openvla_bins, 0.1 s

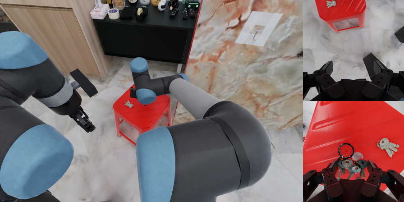R -48 -20 850, 2 46 89, -99 -10 7, 63. L -227 64 479, 2 52 85, 69 61 -39, 85. Camera 750, 0 -55 -83

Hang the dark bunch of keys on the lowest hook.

128 128 128 128 128 128 69 128 128 128 128 128 128 255
